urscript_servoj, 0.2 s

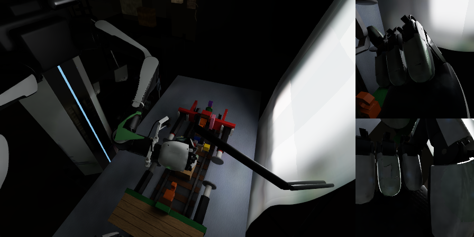R joints -99 -62 105 7 74 46, 436 -329 108, -7 100 0, -97 -6 23, 0, tips 39 81 64, 39 56 67, 23 74 8, 39 72 -5, 53 72 -17. L joints 15 -126 95 90 87 14, 495 -14 144, 22 33 -92, 97 -1 22, 47, tips 28 -109 74, 30 -36 77, 20 -74 9, 32 -73 -5, 47 -73 -20. Camera 619 -317 679, -32 60 -73, 88 47 0
servoj([-1.7332, -1.0792, 1.8269, 0.1155, 1.2963, 0.8065]) # right
rq_move(255) # right
set_thumb([0.039, 0.081, 0.064]) # right
set_index([0.039, 0.056, 0.067]) # right
set_middle([0.023, 0.074, 0.008]) # right
set_ring([0.039, 0.072, -0.005]) # right
set_little([0.053, 0.072, -0.017]) # right
servoj([0.2673, -2.1958, 1.6511, 1.5795, 1.5223, 0.2374]) # left
rq_move(129) # left
set_thumb([0.028, -0.109, 0.074]) # left
set_index([0.030, -0.036, 0.077]) # left
set_middle([0.020, -0.074, 0.009]) # left
set_ring([0.032, -0.073, -0.005]) # left
set_little([0.047, -0.073, -0.020]) # left

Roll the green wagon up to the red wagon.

servoj([0.2632, -2.1941, 1.6424, 1.5866, 1.5170, 0.2363]) # left
rq_move(255) # left
